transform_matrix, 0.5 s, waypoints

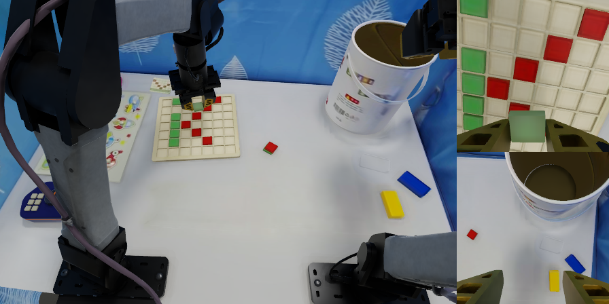R 274 -270 301, 45 1 -90, 0 -100 -1, 44. L 374 104 76, 8 3 -100, 29 -96 -1, 23. Camera -81 6 554, 55 3 -83, 4 -100 -1
right matrix: 0.895 0.001 0.446 0.274 -0.005 -1.000 0.013 -0.270 0.445 -0.014 -0.895 0.301; gripper: 0.044
left matrix: 0.954 0.289 0.078 0.374 0.287 -0.957 0.034 0.104 0.084 -0.010 -0.996 0.076; gripper: 0.023

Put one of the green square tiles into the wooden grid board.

right matrix: 0.896 0.001 0.445 0.274 -0.006 -1.000 0.014 -0.270 0.445 -0.015 -0.895 0.301; gripper: 0.045
left matrix: 0.995 0.085 0.054 0.417 0.085 -0.996 0.009 0.175 0.054 -0.005 -0.999 0.033; gripper: 0.019
